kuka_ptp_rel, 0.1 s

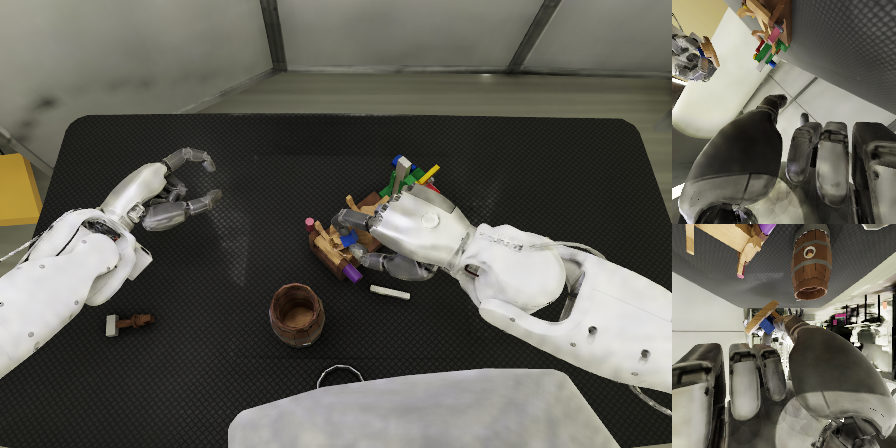R joints 69 -49 6 108 -115 -10 -3, 425 38 204, 21 64 -74, -69 -44 -58, 13, tips -37 -86 195, -35 -104 195, -18 -77 99, 1 -78 93, 19 -85 82. L joints 67 -62 -2 78 -54 -15 19, 545 252 148, 29 -82 -49, 95 32 2, 36, tips -49 76 197, -47 120 198, -21 74 101, -1 77 95, 18 83 84. Camera 176 52 786, 42 0 -91, 1 -100 0

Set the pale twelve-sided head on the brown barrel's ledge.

R: PTP_REL {A1 -5.17, A2 2.69, A3 3.70, A4 -0.80, A5 4.94, A6 2.39, A7 -1.23}
R: GRIP(0.0)
L: GRIP(39.1)
